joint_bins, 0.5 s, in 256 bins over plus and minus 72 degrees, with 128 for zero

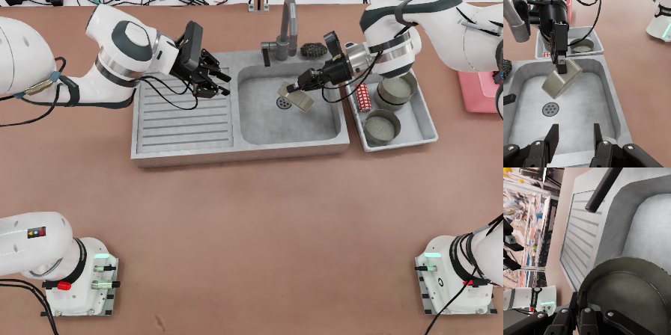R joints 20 28 5 -116 85 119 -61, 488 -82 176, -15 90 -42, 29 -36 -88, 7. L joints 11 8 -45 -130 -67 140 114, 449 108 252, -4 -77 -64, -100 5 0, 42. Camera -99 33 1037, 36 1 -93, 0 -100 -1

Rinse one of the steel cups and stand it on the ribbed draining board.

123 130 129 125 138 115 152 0 128 128 128 128 128 128 128 122
